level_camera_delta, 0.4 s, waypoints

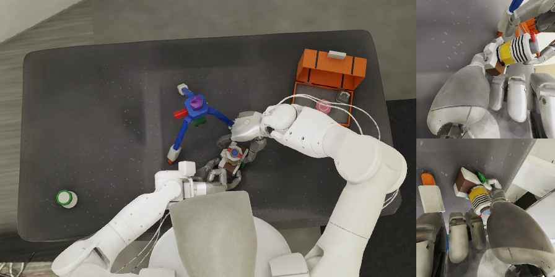R 87 1462 327, -13 94 -31, 83 -7 -56, 68, tips -57 -58 199, -54 -137 198, -23 -77 97, -4 -81 91, 15 -88 82. L 57 1511 292, 49 31 82, 86 -2 -51, 59, tips -51 65 200, -50 137 199, -21 75 100, -1 76 94, 18 83 84. Camera 1538, 0 97 24, 100 0 0

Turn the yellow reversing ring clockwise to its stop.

R498520493500499499503t500499500i500500500 L500500500500500500484t500499500m500500500r500500500
